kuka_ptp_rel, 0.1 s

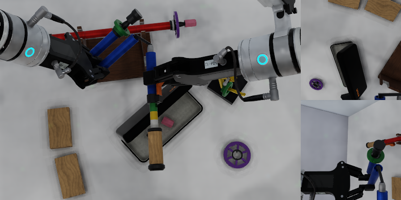R joints 31 98 -87 -86 -89 -79 205, 356 -18 261, 12 85 -51, 0 -51 -86, 15. L joints -59 -93 93 60 103 91 39, 400 63 220, 0 -50 -86, 93 32 -18, 15. Camera 152 22 924, 25 -4 -97, -16 -99 0

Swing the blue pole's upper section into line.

R: PTP_REL {A1 -2.39, A2 0.14, A3 -0.52, A4 -3.85, A5 -0.19, A6 -0.11, A7 1.84}
R: GRIP(0.0)
L: PTP_REL {A1 -0.19, A2 0.25, A3 0.53, A4 -0.25, A5 -0.48, A6 -0.13, A7 9.20}
L: GRIP(0.0)
